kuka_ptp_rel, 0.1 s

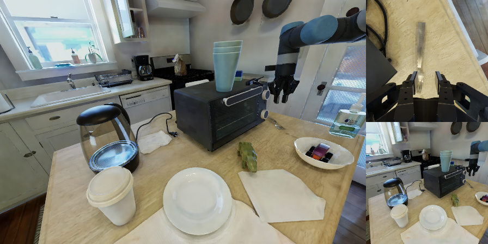R joints -221 -57 81 -105 -91 -5, 575 -329 113, -12 10 -99, -59 -81 -1, 29. Camera 379 412 351, 70 -54 -47, -63 -77 -7

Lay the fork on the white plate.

PTP_REL {A1 -0.01, A2 -0.02, A3 -0.02, A4 0.02, A5 0.01, A6 0.06}
GRIP(27.3)
